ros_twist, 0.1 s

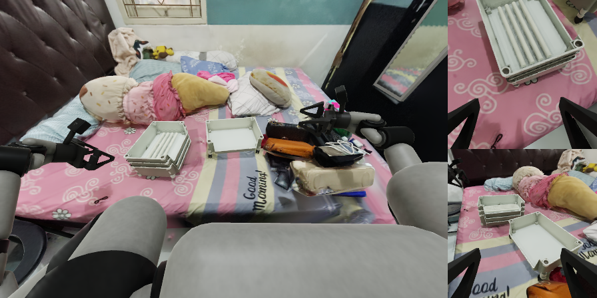R 533 -226 328, 37 91 -15, 93 -38 -1, 89. L 424 502 237, 61 -30 -73, -43 -90 0, 90. Base. Camera 65 61 644, 69 0 -72, 1 -100 0

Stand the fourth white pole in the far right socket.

right_twist: {linear: {x: 0.000, y: 0.000, z: 0.000}, angular: {x: 0.00, y: 0.00, z: 0.00}}
right_gripper: {position: 0.089}
left_twist: {linear: {x: 0.000, y: 0.000, z: 0.000}, angular: {x: 0.00, y: 0.00, z: 0.00}}
left_gripper: {position: 0.089}
cmd_vel: {linear: {x: 0.050, y: 0.008}, angular: {z: -0.02}}
